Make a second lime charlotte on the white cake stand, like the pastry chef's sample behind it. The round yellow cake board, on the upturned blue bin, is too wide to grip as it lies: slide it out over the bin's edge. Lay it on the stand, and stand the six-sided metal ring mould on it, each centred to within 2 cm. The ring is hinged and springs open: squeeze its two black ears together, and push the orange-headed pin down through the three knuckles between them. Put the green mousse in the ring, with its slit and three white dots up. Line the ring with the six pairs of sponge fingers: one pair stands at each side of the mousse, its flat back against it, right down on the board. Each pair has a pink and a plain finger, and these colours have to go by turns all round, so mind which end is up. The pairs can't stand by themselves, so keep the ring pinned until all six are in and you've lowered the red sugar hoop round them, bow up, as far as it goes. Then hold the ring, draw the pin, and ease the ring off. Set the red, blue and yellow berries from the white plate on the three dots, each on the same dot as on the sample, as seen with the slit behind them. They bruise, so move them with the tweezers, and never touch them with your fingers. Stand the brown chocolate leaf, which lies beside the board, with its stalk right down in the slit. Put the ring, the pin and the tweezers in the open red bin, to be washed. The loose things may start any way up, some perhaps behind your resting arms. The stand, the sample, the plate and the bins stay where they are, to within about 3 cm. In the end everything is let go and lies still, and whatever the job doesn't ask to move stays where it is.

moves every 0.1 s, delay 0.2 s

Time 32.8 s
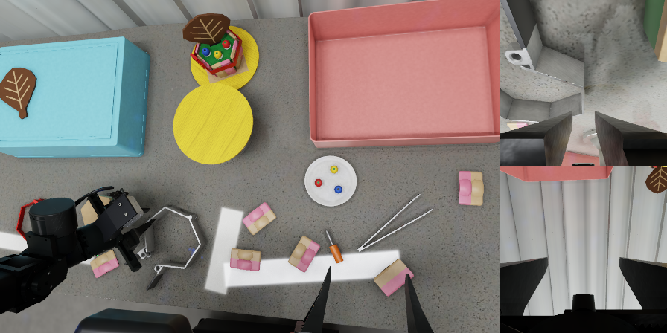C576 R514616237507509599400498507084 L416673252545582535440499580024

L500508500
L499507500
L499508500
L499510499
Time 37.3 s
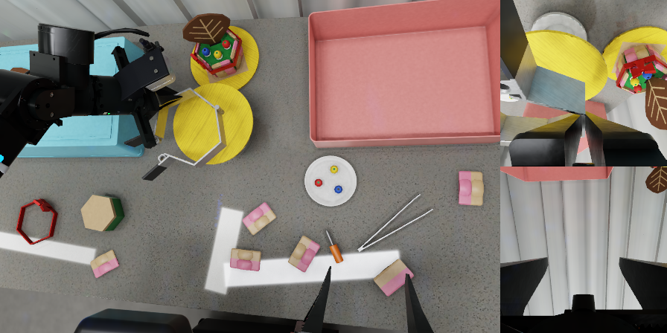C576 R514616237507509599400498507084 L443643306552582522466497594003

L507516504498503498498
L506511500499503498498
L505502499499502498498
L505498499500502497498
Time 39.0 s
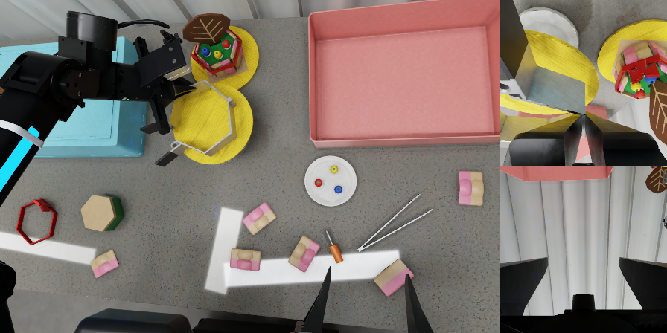C576 R514616237507509599400498507084 L446650309555581518469499595003

L501511499
L501511499
L501508499
L501506499
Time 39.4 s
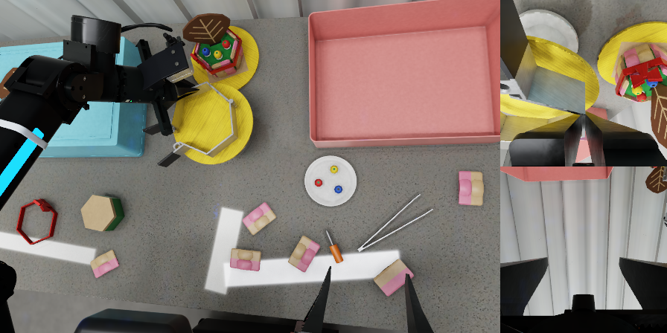C576 R514616237507509599400498507084 L446653309555581519470498595003

L501505499
L500504499
L500504499
L500504499
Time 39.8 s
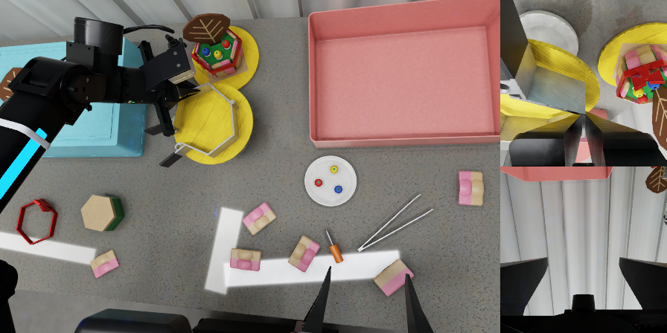C576 R514616237507509599400498507084 L446653309555581519470499595003

L500504499
L500502499
hold
hold
hold
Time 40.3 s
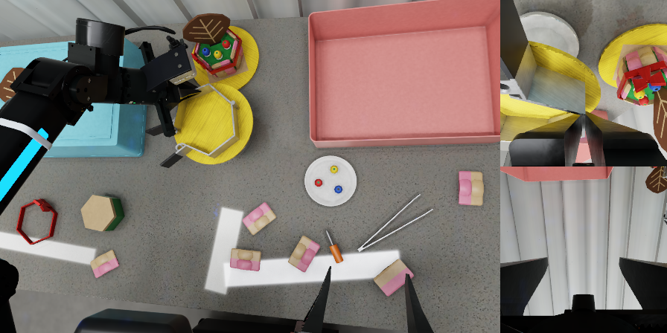C576 R514616237507509599400498507084 L447654309555581518470499595003

R500500500500500500460 L500500500499500501540
R500500500500500500460 L500500500500499501540
R500500500500500500471 L499501499500499501540
R500500500500500500490 L498501500500500501540
L498497503501500500537
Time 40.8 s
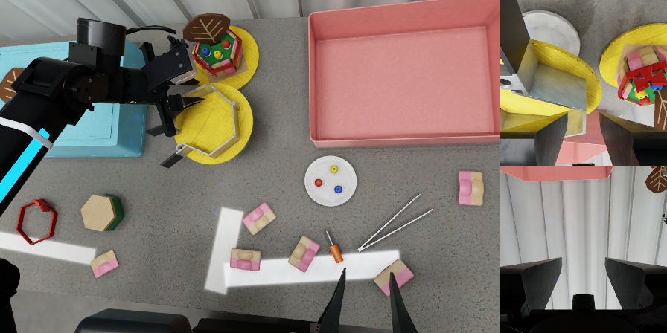C576 R514616237507509599400498507043 L447655308555582517469501595047

L498498502501500501521
L498501500500500501506
L498501500
hold
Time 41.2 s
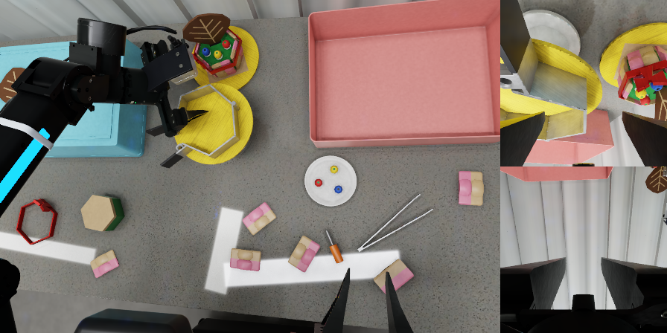C576 R514616237507509599400498507041 L447654309555582518470499595083

hold
R499507500497500509500 L500495500
R498514500494501518500 L500490500
R497527500488504534500 L498478497501499498500
R496534499484506546500 L496468494501498497500
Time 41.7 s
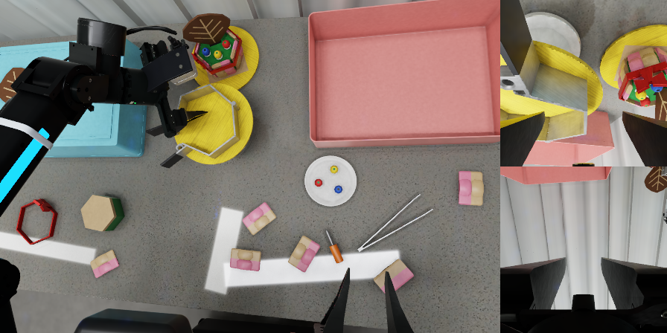C576 R514617237506511599401493507041 L447654308555582518470500595083

R495538498483510552500 L492469488502497493500
R494538498482513554500 L489478481502496490500
R495537499482518553500 L486485480504495487500
R495535499482521551500 L485484481506495486500
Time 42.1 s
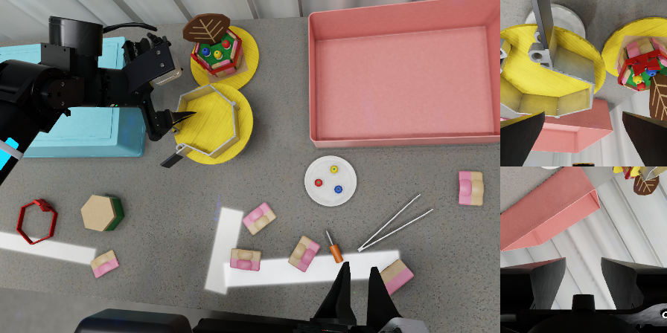C576 R512633237502538593425439526041 L443644303558579521466500594083

R495532500483524549500 L483485480507495484500
R496531501483527547500 L481488479508496484500
R496531502482530545500 L478496477509496483500
R497531502481532543500 L477501475509496482500
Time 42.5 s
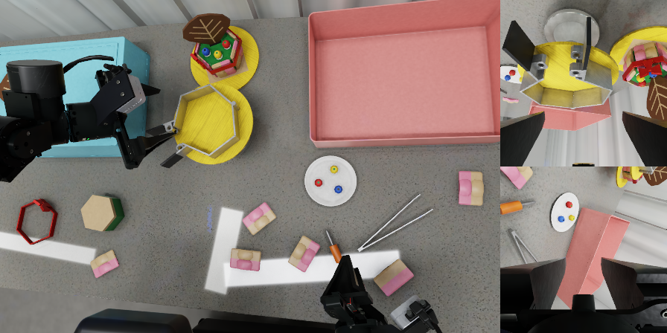C576 R510646236496558581475421556041 L436641294567568528460501592083

R497531501480535541500 L478508477510497482500
R496531500479537539500 L480511479511499484500
R496532500478539537500 L487514486510500487500
R496534499477540535500 L495516492508500490500
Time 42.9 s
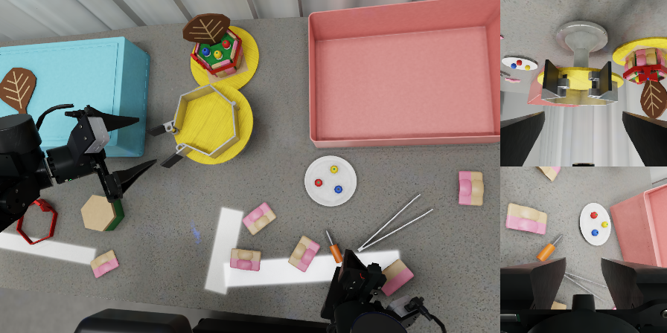C576 R508661236489577563548449572041 L424646283578548539454502589083

R497532498480536528500 L501513497505500494500
R497530497482531522500 L503508501503501496500
R499522497488520514500 L503503502502501498500
R499516497493512508500 L502501500
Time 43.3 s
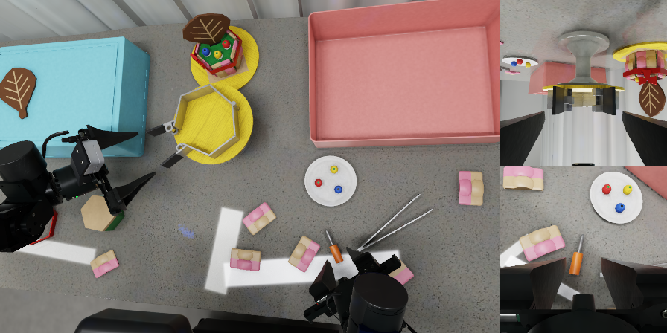C576 R507673236483587547587491549041 L423652281582539543454500589083

R499509496496506504500 L502498500
R499505496498503502500 L502499499
R499503496 L502499499
R499504494 L502499499
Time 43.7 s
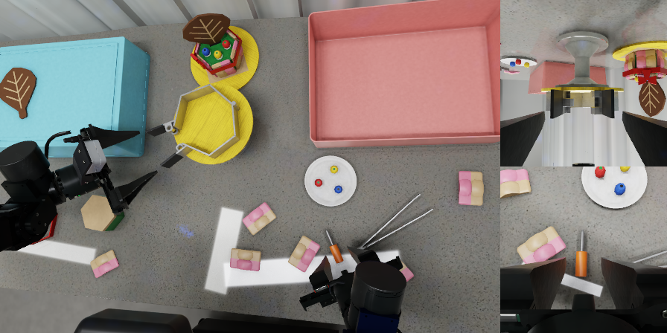C576 R507676236481587545591498541041 L423652281582538543454499589083

R499504494497501501500 L502499499
R499504494497500501500
R500503495
R500502497
